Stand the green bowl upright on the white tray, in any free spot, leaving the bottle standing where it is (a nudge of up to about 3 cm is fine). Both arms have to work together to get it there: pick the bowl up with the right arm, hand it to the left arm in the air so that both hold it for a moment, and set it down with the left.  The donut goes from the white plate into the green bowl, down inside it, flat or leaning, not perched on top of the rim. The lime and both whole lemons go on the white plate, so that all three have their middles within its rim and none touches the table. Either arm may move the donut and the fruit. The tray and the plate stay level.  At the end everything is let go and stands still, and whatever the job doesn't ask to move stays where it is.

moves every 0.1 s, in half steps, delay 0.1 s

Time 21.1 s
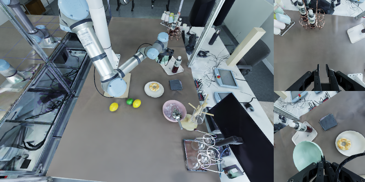C555 R558691468512596526461529412003 L551655679498599488495488401027

hold
L510504492
L539514463502502500500
L580530418
L624550355506504500500
L660570280506506500500
L633560308506504500500
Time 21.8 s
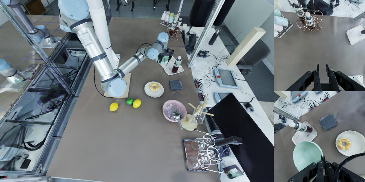C555 R558691468512596526461529413003 L564660665498599490494490401027

L641576242504506498500
L599558299
L605574223500504496500
L574556280
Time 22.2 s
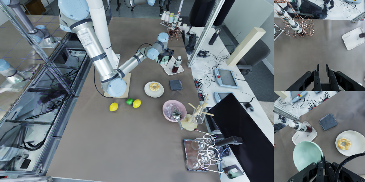C555 R558692468512596526461529413003 L577667641499600491492491401027

L576572192496502496500
L552556255
L539568165492502498500
L523552235492502498500
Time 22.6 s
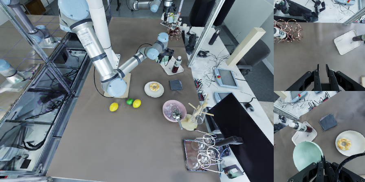C555 R558691468512596526461529413003 L586675604500599489491490401027

L511538300494502500500
L491544228490500500500
L488534286492500500500
L462542187486500500500
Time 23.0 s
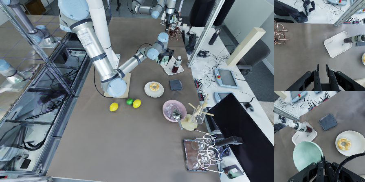C555 R558691468512596526461529413003 L587680579500599487490487401027

L463532249488500500500
L432530182484498502500
L442522255486498502500
L412516212484498504500
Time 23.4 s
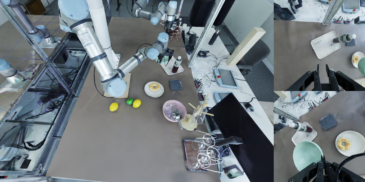C555 R558691468512596526461529413003 L581684541500598480491480402027

L428510282486498504500
L410506260484498504500
L404500270484498504500
L413498302486498504500
